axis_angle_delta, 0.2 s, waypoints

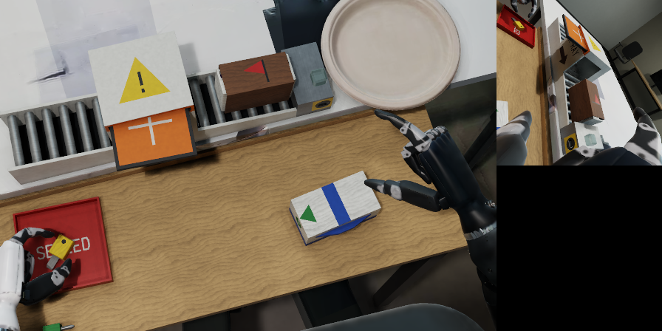R 428 -140 165, 44 87 -22, 66 -14 74, 90, tips -22 59 177, -19 165 182, -23 86 125, -40 84 125, -57 84 117. L 411 304 5, 41 -74 -53, 90 41 12, 39, tips 21 92 170, 22 154 175, 26 105 118, 46 107 114, 62 108 107. Camera 123 74 1121, 31 -5 -95, -17 -99 0

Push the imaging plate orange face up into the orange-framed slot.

left position: 0.4 0.6 -0.2; rotation: 0.74 0.47 0.48 9.5; gripper: 4.6; thumb: 0.0 0.1 0.0; index: 0.0 0.0 0.0
